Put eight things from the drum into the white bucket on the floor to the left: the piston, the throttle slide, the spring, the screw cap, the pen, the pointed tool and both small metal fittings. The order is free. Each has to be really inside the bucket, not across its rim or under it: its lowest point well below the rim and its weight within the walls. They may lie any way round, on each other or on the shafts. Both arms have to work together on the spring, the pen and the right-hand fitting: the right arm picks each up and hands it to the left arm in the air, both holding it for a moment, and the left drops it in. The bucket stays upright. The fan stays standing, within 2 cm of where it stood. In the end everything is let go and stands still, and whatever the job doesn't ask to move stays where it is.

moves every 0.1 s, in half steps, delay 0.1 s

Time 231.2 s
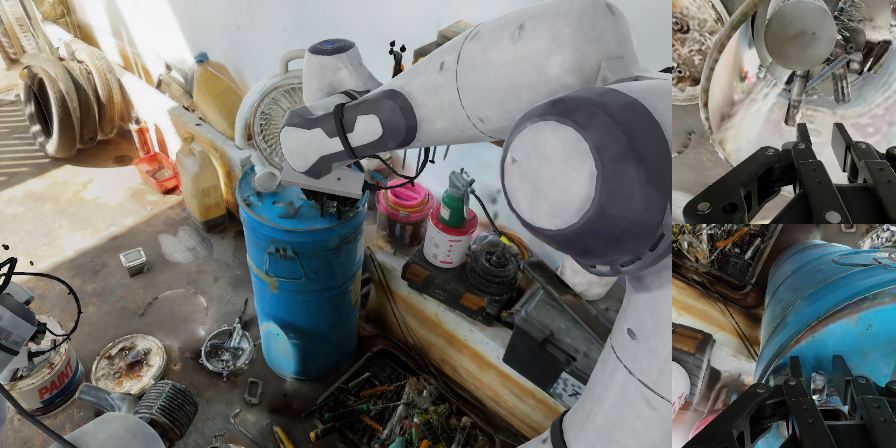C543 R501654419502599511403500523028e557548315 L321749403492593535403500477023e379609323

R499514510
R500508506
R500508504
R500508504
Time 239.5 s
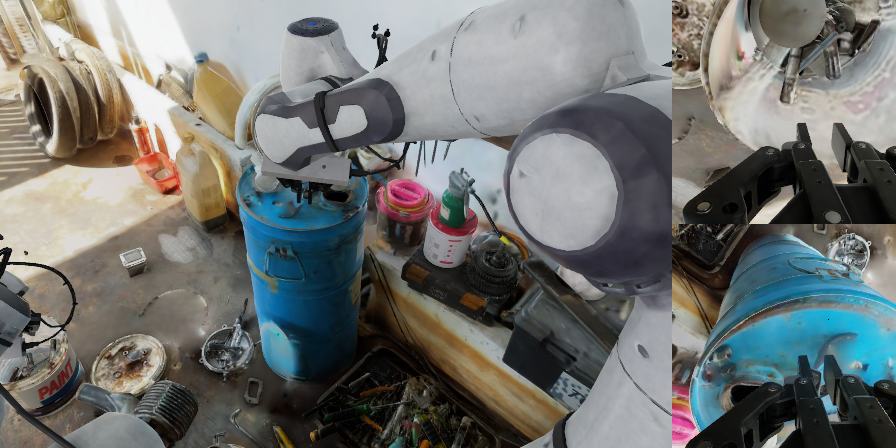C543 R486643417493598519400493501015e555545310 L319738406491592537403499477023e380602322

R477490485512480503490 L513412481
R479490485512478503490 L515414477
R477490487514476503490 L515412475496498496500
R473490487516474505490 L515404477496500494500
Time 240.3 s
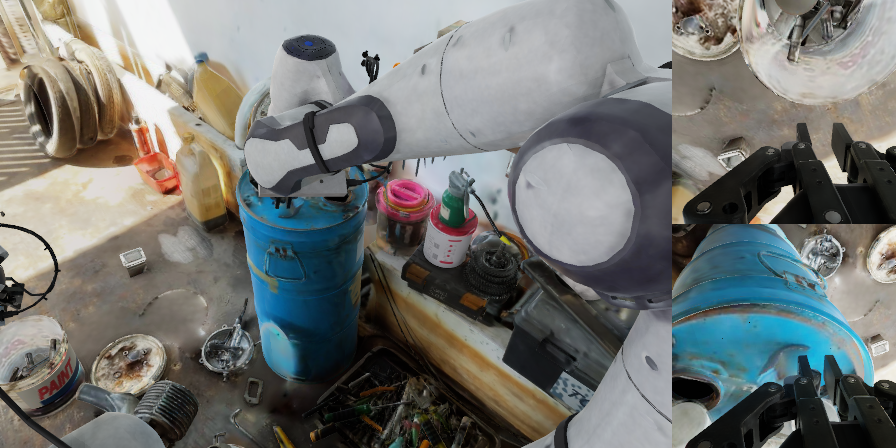C543 R476643414482595526404488476015e555544307 L322715405495593536402503480023e385582317

R483492489512480503490 L541426478497502486500
R483492487512480503490 L551426477497504482500
R481490487514478505490 L561428477497506480500
R475490487516474505490 L571422476497508476500
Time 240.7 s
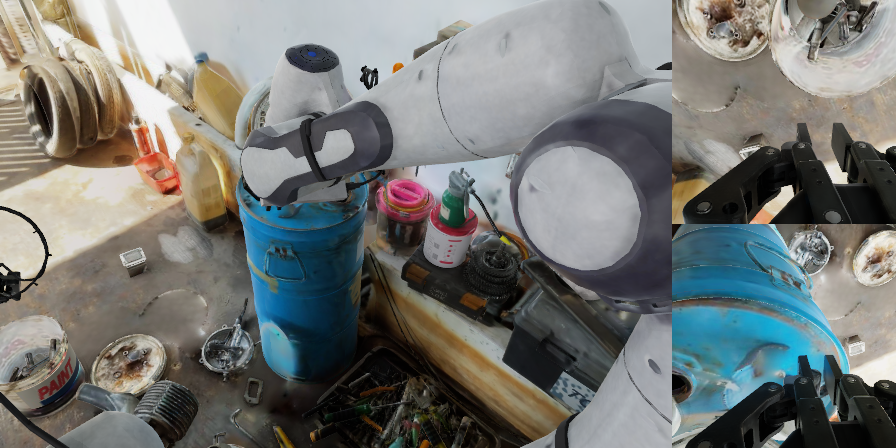C543 R472643413476593528408487464015e555544306 L329705404504594534402511483023e388574313

R483492489512480503490 L553436479497506482500
R483492487512480503490 L557434477497508482500
R479492489514478503490 L565434476497508480500
R475492487516474505490 L575430476497510476500
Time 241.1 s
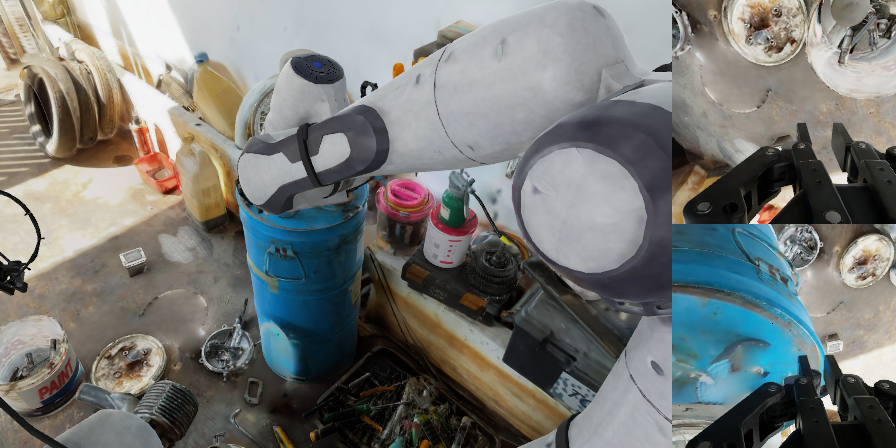C543 R468644412470591529413486452015e555544306 L337696402515593532403521486023e390568309

R481492489512480503490 L559442479499508482500
R479494489512480505490 L559440477499510480505
R477494491512478505490 L565440476499512478505
R471496490514474505490 L575434476499514474500
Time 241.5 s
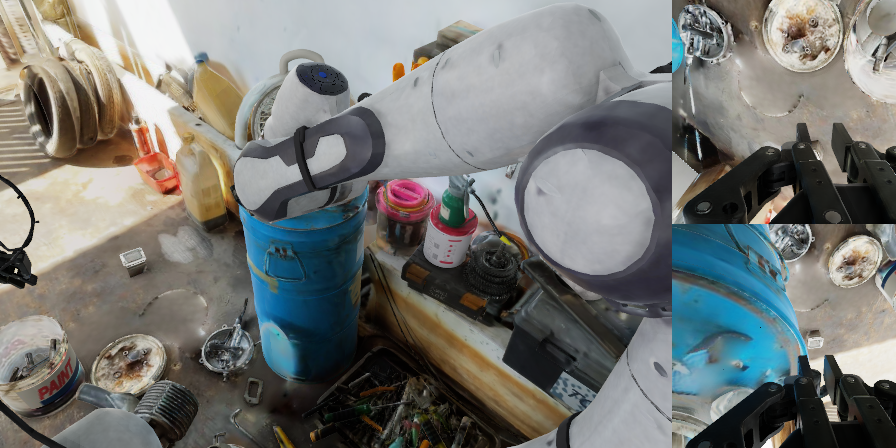C543 R465643410463588530420487441015e555544306 L346689401527591530406532490027e393563306

R478496493512480505490 L557446481501510482500
R474498493510480505490 L559444481501510480500
R470500494512476507490 L565442480501512478500
R464502494513472509490 L575436480499514474500
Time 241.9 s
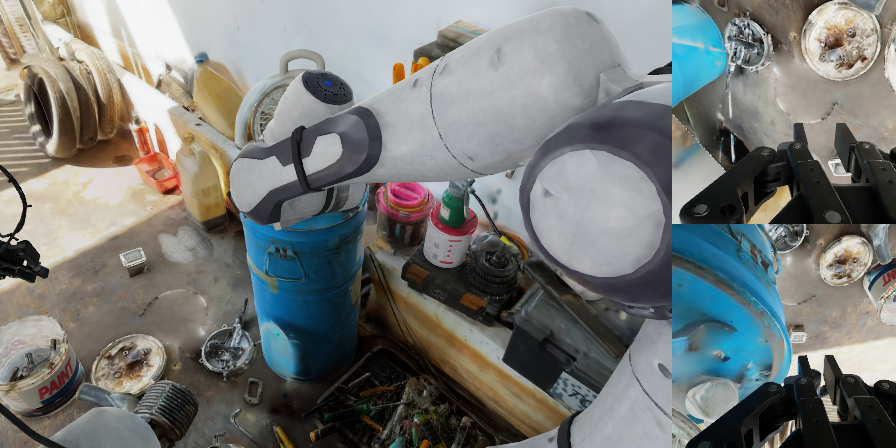C543 R462643408458585531429490430015e555544306 L358681399542587526411544494028e395560303

R468504498510478507490 L555446483501512482500
R466506500508478508490 L555444485501512482500
R462506500511476509490 L559440487501512480500
R456504496511472511490 L571436486501512476500
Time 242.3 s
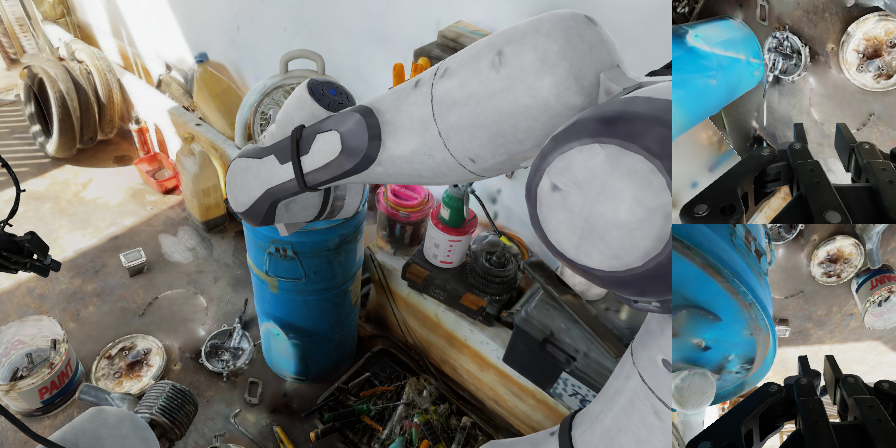C543 R459644407453583530437492423015e556544308 L366675398551583523415553498028e397558302

R462504498509480512490 L551446489503510482500
R462504498509478512490 L551444489503510482500
R460504498509476512490 L557442489503510482500
R454504495511472511490 L567436488501510478500
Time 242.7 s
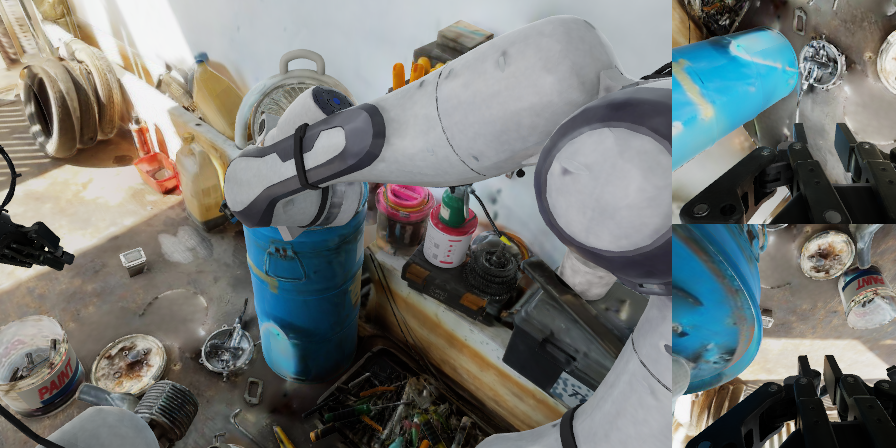C543 R455644405448580528447495415015e559546312 L376668396561577519421562502028e399556301

R460502498507480512490 L550446491501508484500
R458502498509478512490 L551446489501508486504
R456502498509476512490 L557442489501506486500
R450502497511470511490 L569436488501506482500
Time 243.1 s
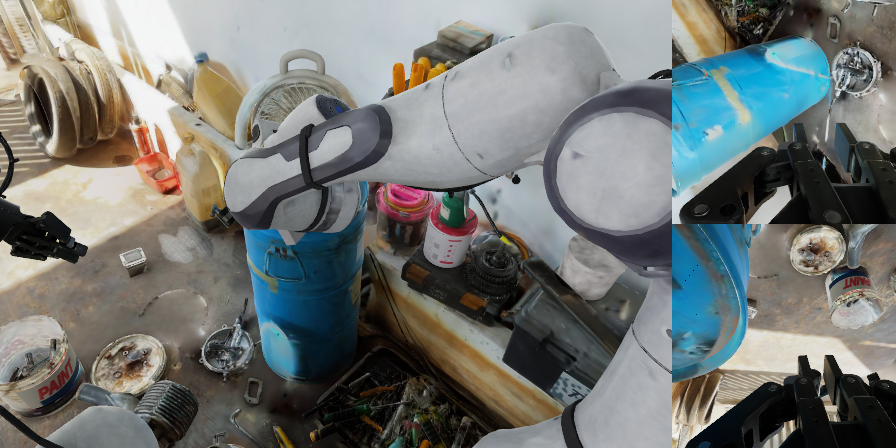C543 R451646404442578525457497410015e561548316 L385661396569571515428569505031e401554300

R458500500509478512490 L553448487501504488500
R454498503509476512490 L555448485500504492500
R452498503511474513490 L561446485500502494500
R446498501511470513490 L571440484
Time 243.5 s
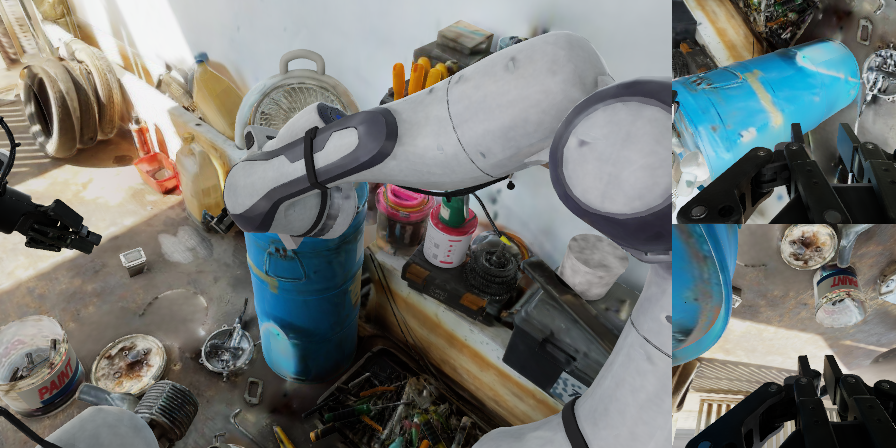C543 R447647402437575521470502405015e564552322 L396653396575565513433574508032e405551299

R452496505509476514490 L555452483
R448500503509474514490 L559450481
R444502501511470513490 L563448480
R442502497511470513490 L567446482
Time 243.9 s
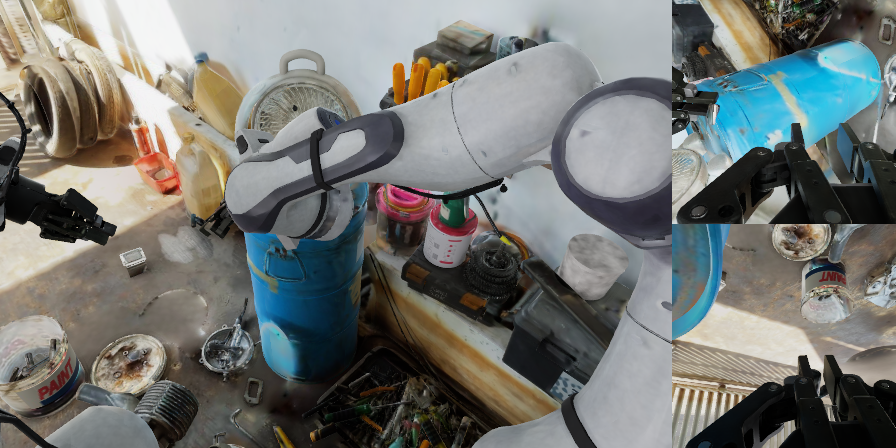C543 R442648400433572516483506402015e567556328 L405646395576564513435575510032e411547296

R434506494511466515490 L565450484
R429508492511466513490 L555456485
R429512492509468514490 L545464485
R440510493505476512490 L529474486
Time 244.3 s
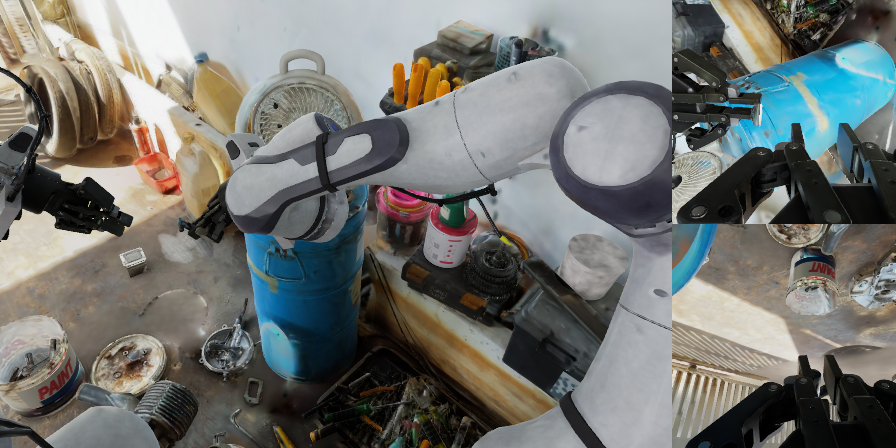C543 R437649399428569512495512401015e569561333 L413641394575565513434575510032e417544294

R446512495502482508490 L517482489
R452510497500486506490 L508488492
R456510496500490504490 L504490494
R460512496500490502490 L502492494
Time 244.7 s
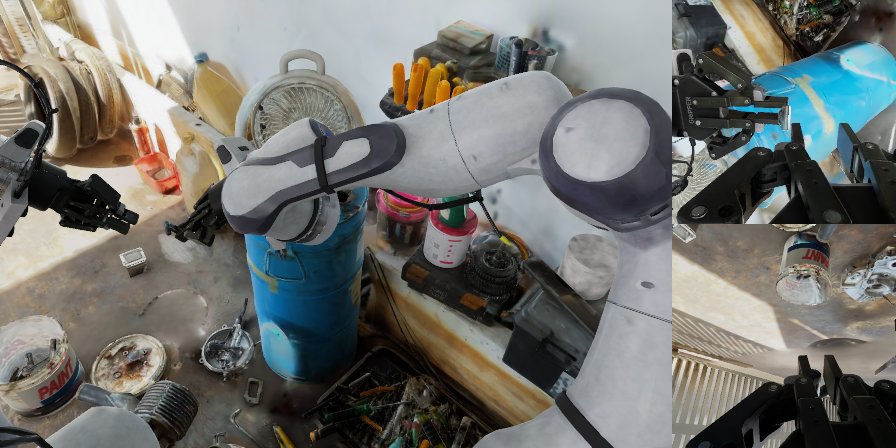C543 R431649398425566508501513401015e568565338 L415640394575565513434574509032e420543292

R462516496500492500490 L502492494
R464518496500492500490 L500494494
R464518496500492500490 L500494496
R470516500500494500490 L498496496
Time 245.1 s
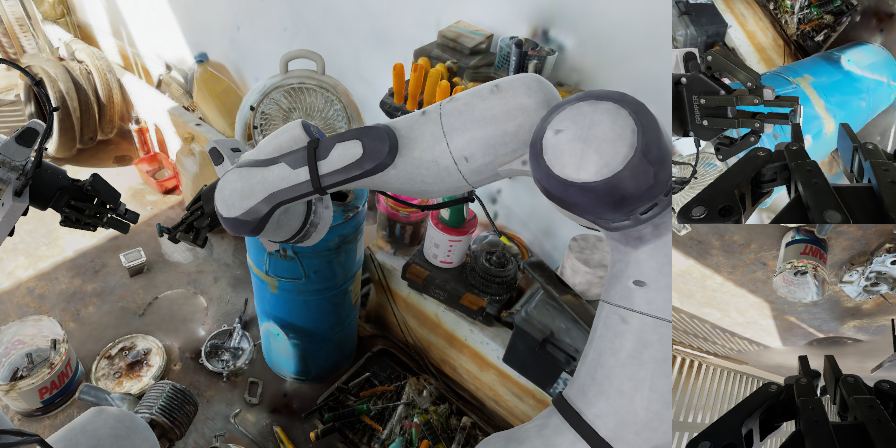C543 R429650397425566507503514401015e567566339 L415639393574566513433574508032e421543292

R476514501 L498496498
R480514503
R482512503
R482512503
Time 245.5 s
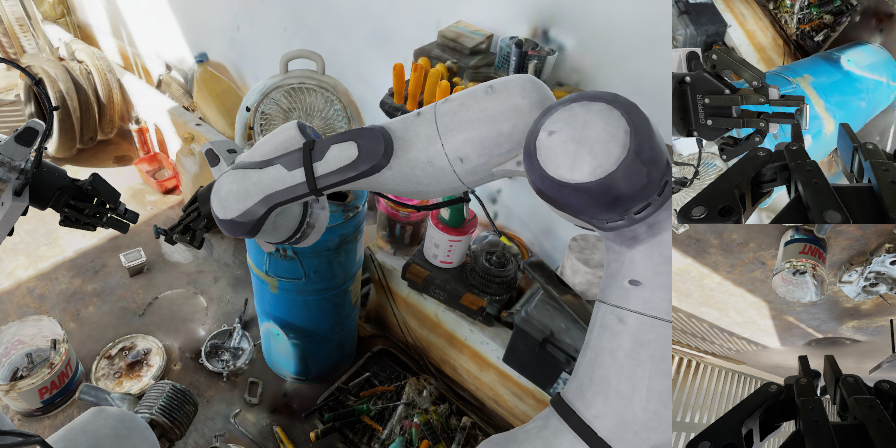C543 R428650397425566507503514401015e566567339 L415639393574566513433574508032e421543291

R482512503
R482512503
R482512503
R482512501
R486508501
R492504500
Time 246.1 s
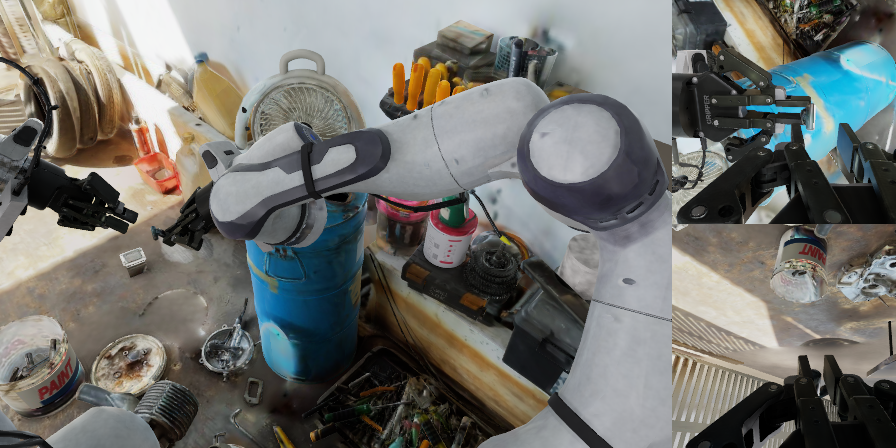C543 R426652397424565506505515401015e565569340 L415639393574566513433574507032e421543291

hold
hold
hold
hold
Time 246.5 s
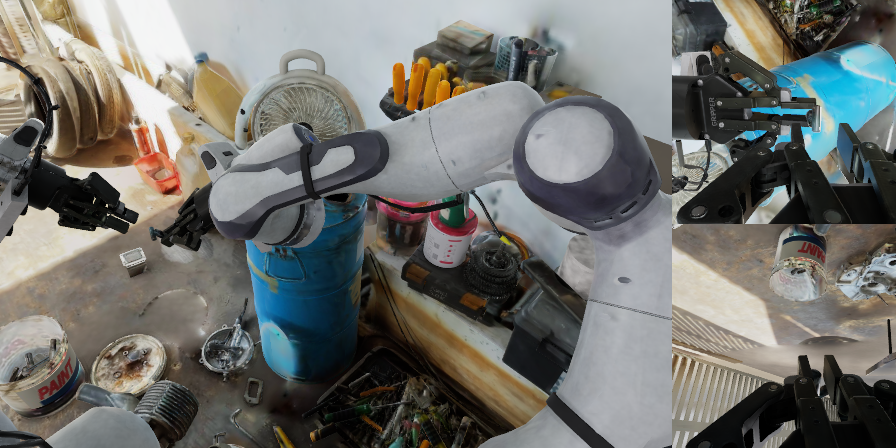C543 R426652397424565505505514401015e565569341 L415639393574566513433574507032e422543291

hold
hold
hold
hold
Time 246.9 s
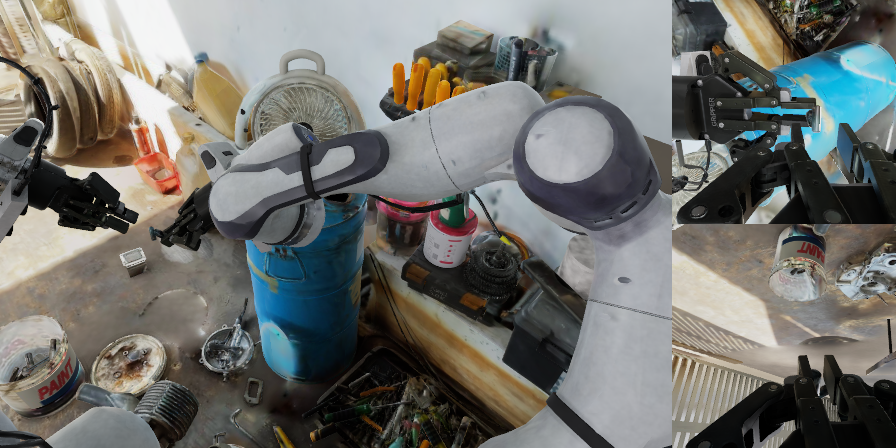C543 R426652397424565505505514401015e565569341 L415639393574566513433574507032e422543291

L514514505
L529526510
L527528511
L527532513500500500500
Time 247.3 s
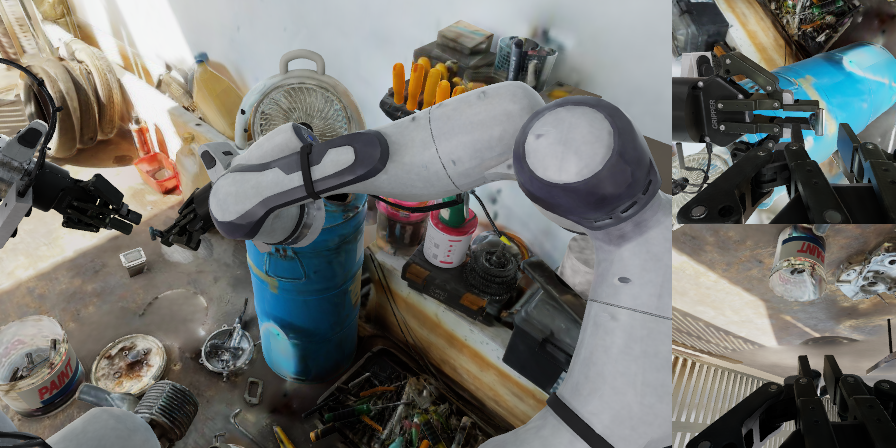C543 R426652397424565505505514401015e565569341 L418641393575565513434575507032e422543292

L525532515
L523532515
L517528515
L515526515
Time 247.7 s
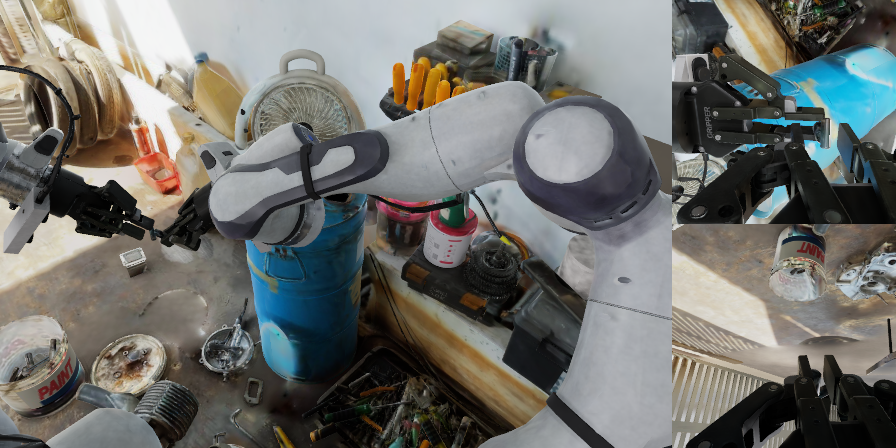C543 R426652397424565505505514401015e565569341 L422644393575565512434575506032e423543292

L513524517
L513524517
L513522517
L513524517
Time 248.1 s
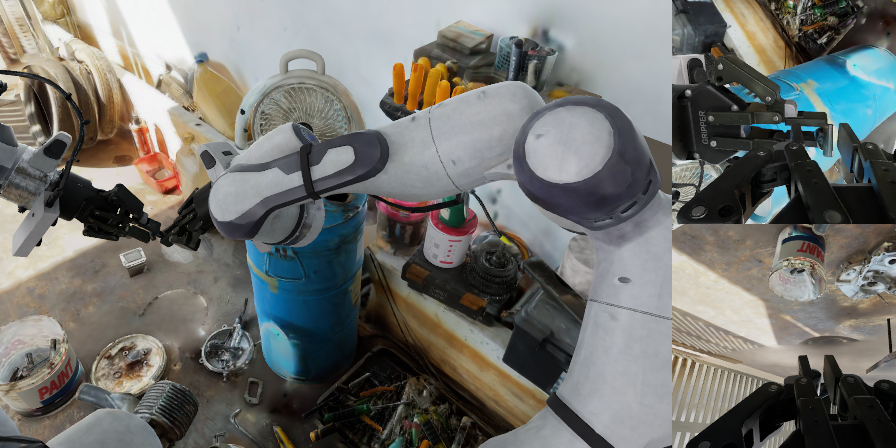C543 R426652397424565505505514401015e565569341 L423645394574566513433574506032e423543292

L513524517
L509522518
L505518516
L503516516
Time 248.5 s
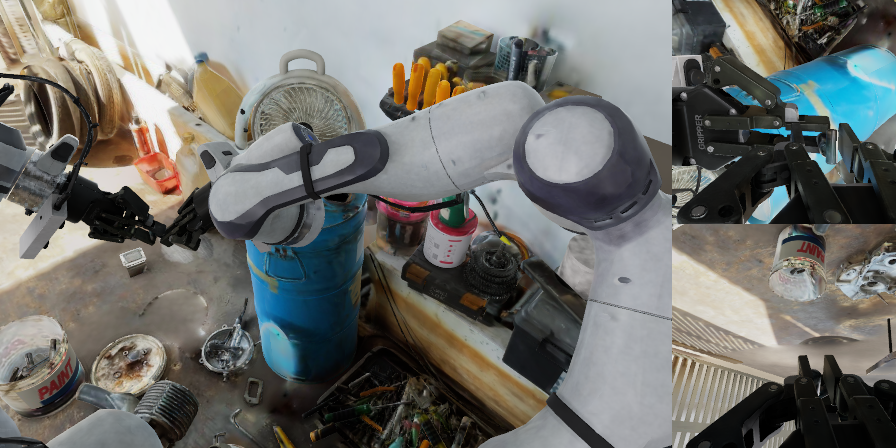C543 R426651397424565505505514401015e565569341 L425647394574566513433574506032e423543293

L501514516504502498469
L501514516504502498469
L501514516504502500469
R500504496 L505510514504504498483
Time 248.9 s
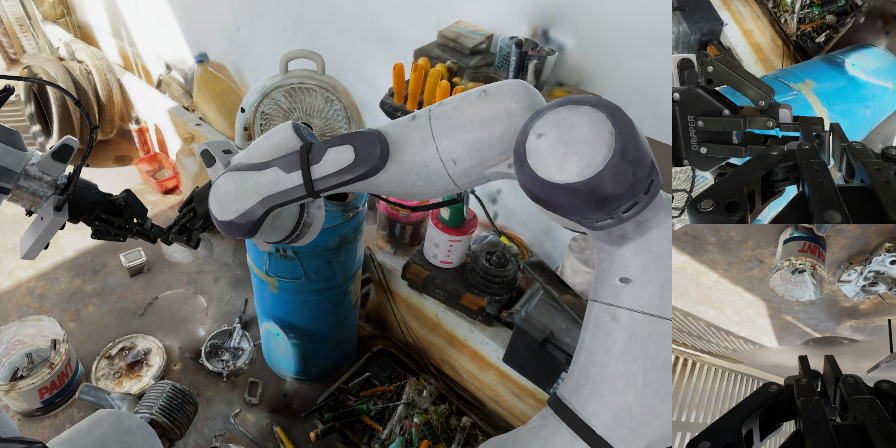C543 R426651398425566506505514401015e565569341 L424647394574566514433574505013e423543293

R498504496 L507508512504504498488
R498504496 L507508512504504498488
R498504496 L507508512504504498488
R498504496 L507508512504504498490
R498504496 L507508512504504498490
R498504496 L507506512504504498490
R498502496 L505506512
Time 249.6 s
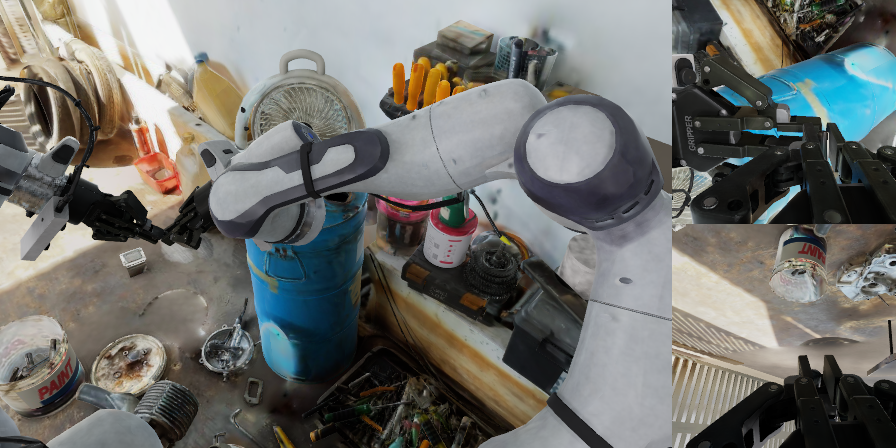C543 R426651398425566506505514401015e565569341 L424648394574566513433574506013e423543293

R496500494 L505504512
R494498494 L503500510
R494496494 L501500510
R494496494 L501498510
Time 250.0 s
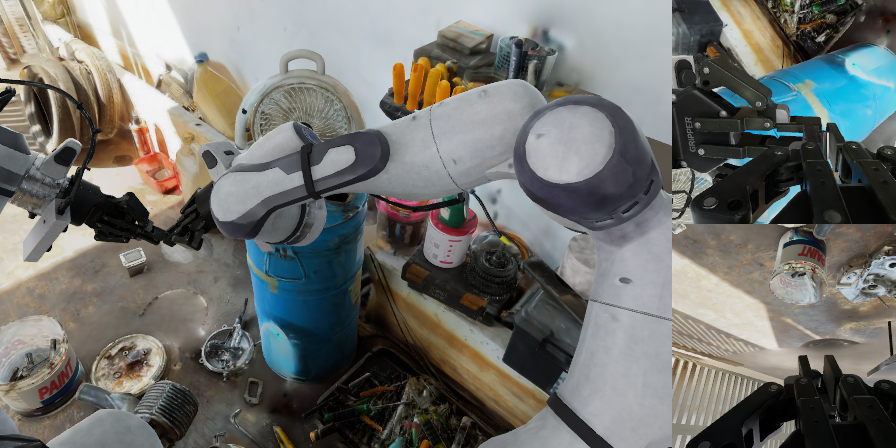C543 R427652398425566506505514401015e565569341 L425648394574566513433574507012e422543293

R494496494 L501498510
R494496494 L501498510
R494496494 L501498510
R494496494 L501498510
R494496494 L501498510
R494496494 L501498510
R494496494 L501498510
R492496494 L501498510
R492496492 L500498508
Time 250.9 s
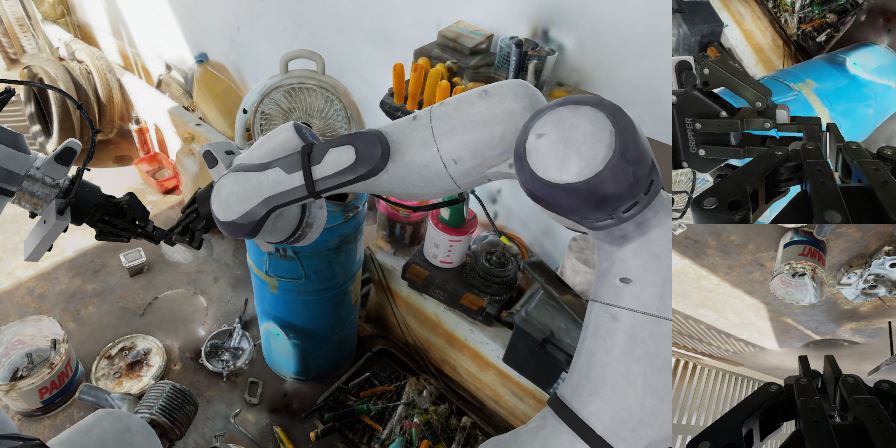C543 R427652398425566506505514401015e565569341 L425648395574566513433574508012e422543293

R492496492 L498498508
R492496492 L498498508
R492496492 L498498508
R492496492 L498498508
R492496492 L498498508
R492496492 L498498508
R492496492 L498498508
R492496492 L498498508500500498514
R492496492 L498498508500500498513
R492496492 L498498508500500498513
R494498496 L496500506500500500507
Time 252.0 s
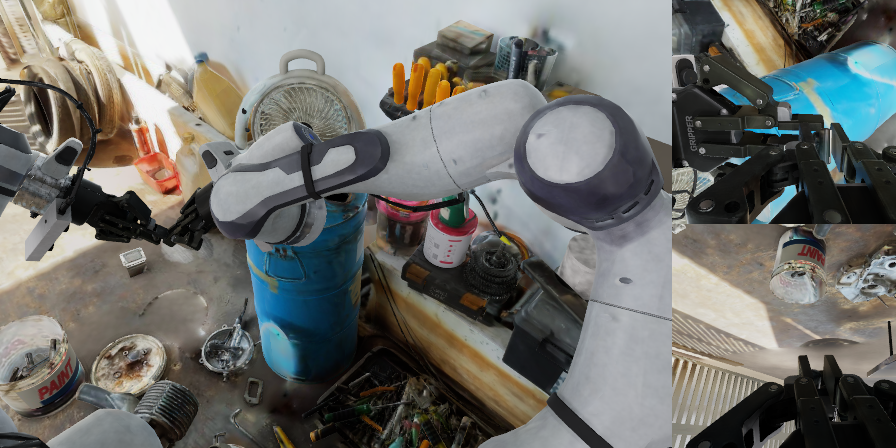C543 R426652397425566505505514401015e565569341 L426648396575565513434575509026e422543294

R498498504 L500500500
R498496508 L500500500
R501496510
R501496510
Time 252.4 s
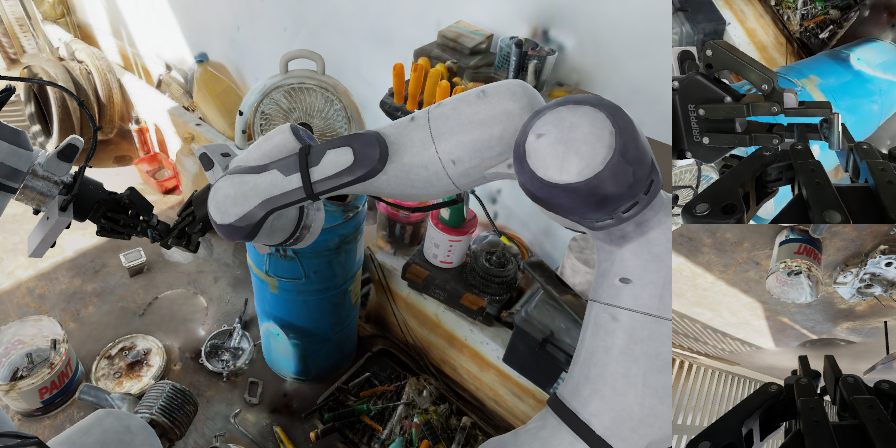C543 R426652396425566505506514401015e565569341 L425648397575564514434575509026e421543294

R501496510 L500502496
R501496510 L496502492498498498500
R501496510 L489502489496496498500
R501496510 L489502489496496498500
R501496510 L487504485
R501496510 L485508479
R501496510 L485508479
R501496510 L487508479
R503498510 L491508480
R502498508 L491508480
R502500508 L493508480
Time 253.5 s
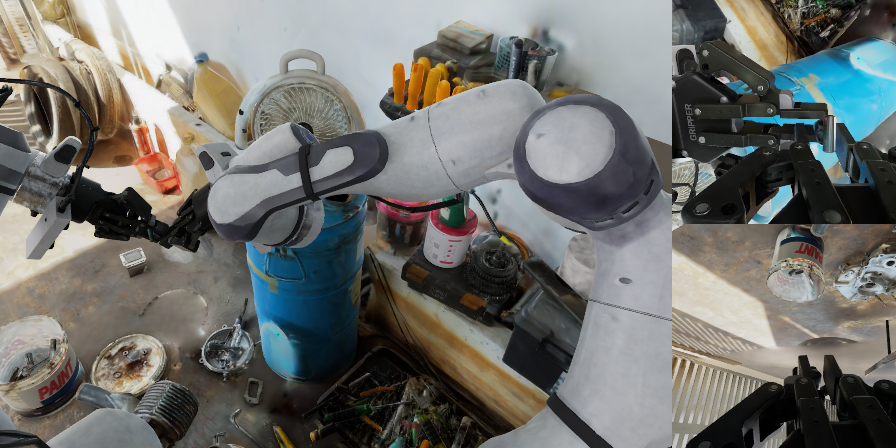C543 R426651396425566505505514401015e565569341 L425648396575564514434575508026e421544294

R502500508 L493508480
R502500508 L493508480
R502500508 L493508480
R502500508 L493508480
R502500506 L493508480
L495504484
L497502486
L497502488
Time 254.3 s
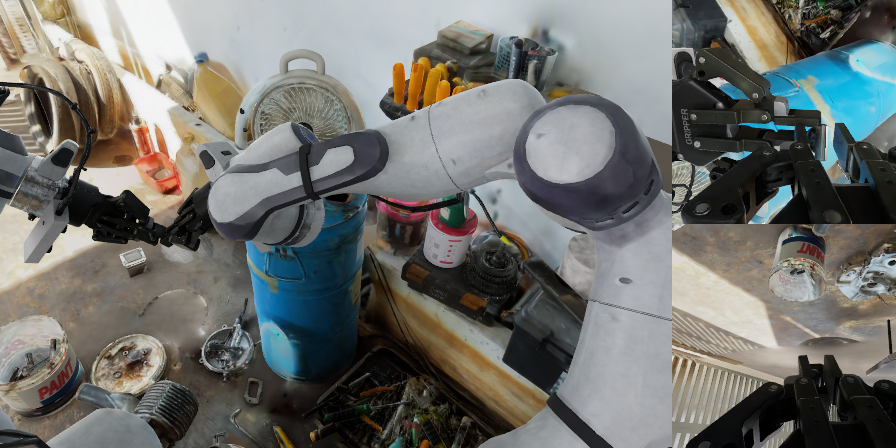C543 R426651397425566506505514401015e565569341 L424649395576564514435576507026e421544294

L499502490
L500500492
R498502496 L498498492
R498502496 L498498492
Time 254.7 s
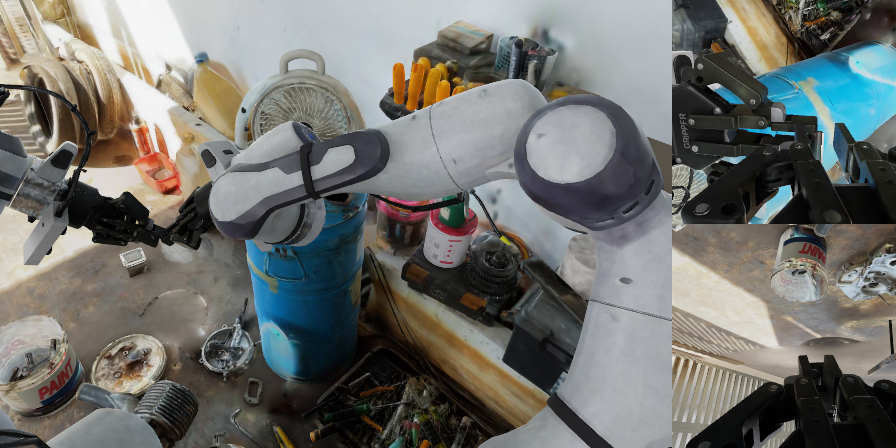C543 R426651397425565506505514401015e565569341 L424649395576563514435576506026e421544294

R498502496 L498498492
R498502496 L498498492
R498502496 L498498492
R498502496 L498498494
R498502496 L498498494
R498502496 L498498494
R498502496 L498498494
R498502496 L498498496
L500496496
L500496496
L500496496
L500496496
L500496496
L500498496
L500498496
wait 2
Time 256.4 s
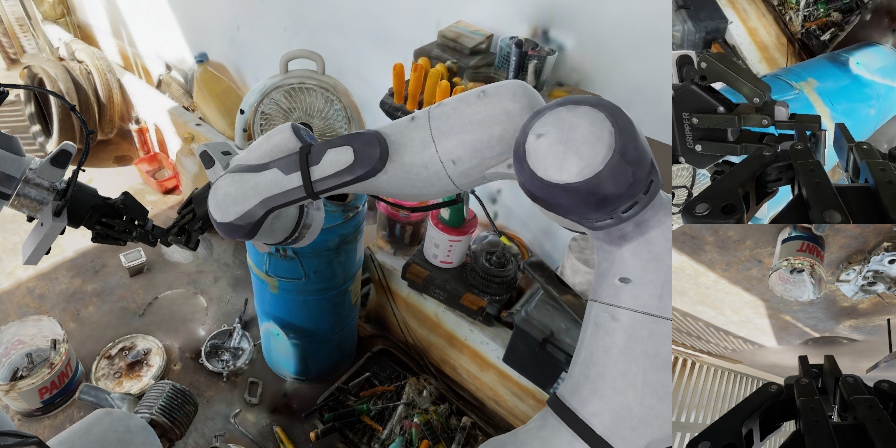C543 R425651397425565505505514401015e565569341 L424649394576564514435576506026e421543294

R502502504 L498502496
R502502504 L498502496
R502502504
R502502504
R502502504 L498498504
R502502504 L496496508
R502502504 L497494510
R502502502 L497496510
L497496510
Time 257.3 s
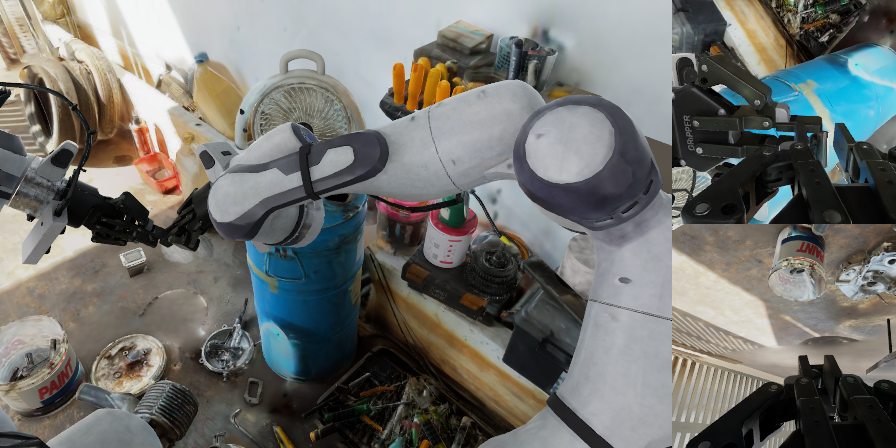C543 R426651397425565505505514401015e565569341 L425648394575564513434575507026e421543294

L495496510
L495496510
L495496510
L495496510
L495496510
L495496510
L494498508
L496500506
L498502504
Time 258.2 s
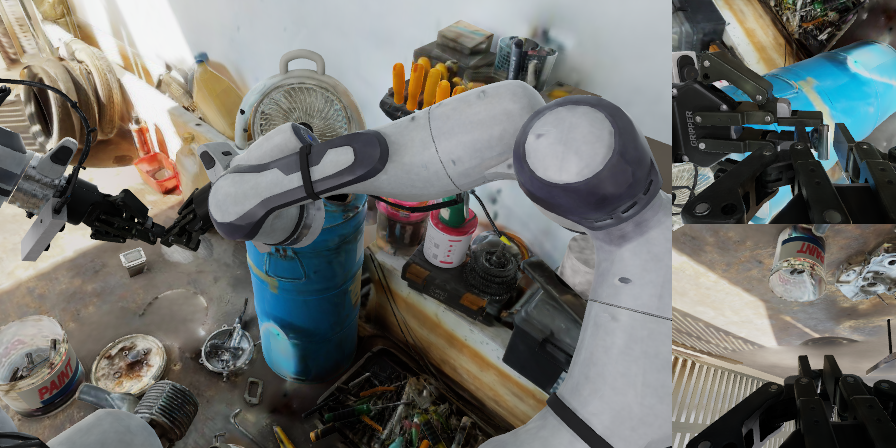C543 R426652397425566505505514401015e565569341 L424648395575565514434575508026e421543294

hold
L502502502
L502502502
hold
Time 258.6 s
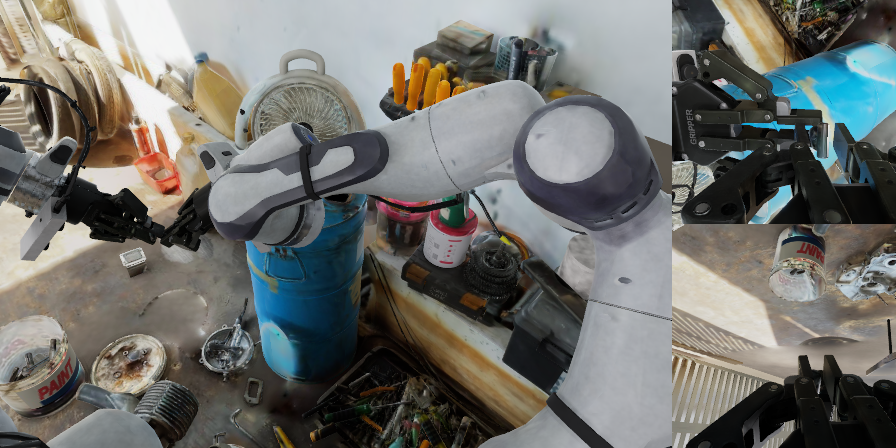C543 R426652397425566505505514401015e565569341 L424648395575565514434575507026e421543294

hold
hold
hold
hold
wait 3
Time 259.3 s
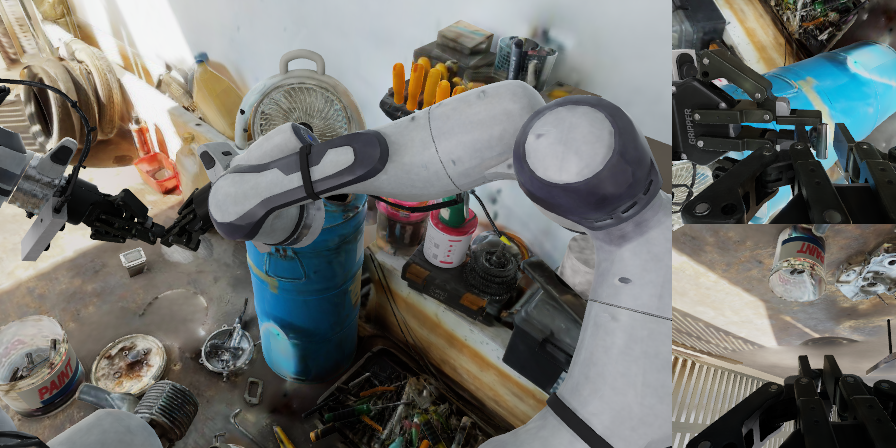C543 R426652397425566505505514401015e565569341 L424648395575565514434575507026e421543294

hold
hold
hold
L500500500500500500475
L500500500500500500475
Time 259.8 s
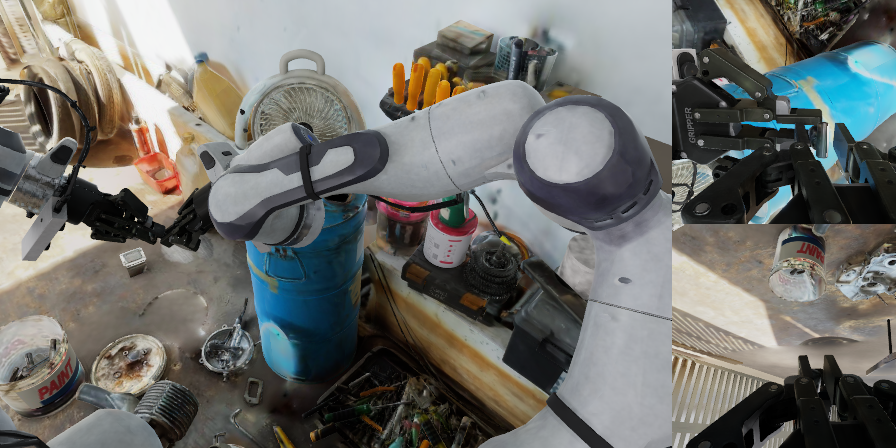C543 R426652397425566505505514401015e565569341 L424648395575564513435575507019e421544294

L500500500500500500475
L498502500500500500488
L498502500500500500488
L500502500500500500488
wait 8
R500498502500500502519
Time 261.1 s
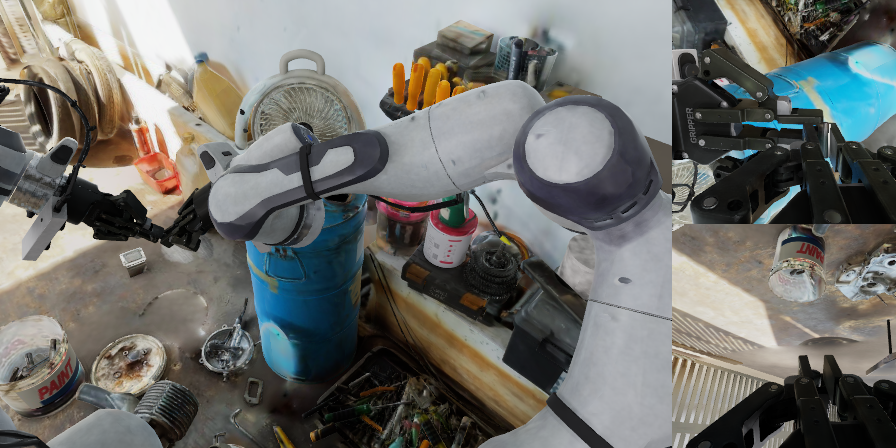C543 R426652397425566505505514401015e565569341 L424648395575564513435575507013e421544294

R500498502500500502519
R500498502500500502519
R500498500500500500509
hold
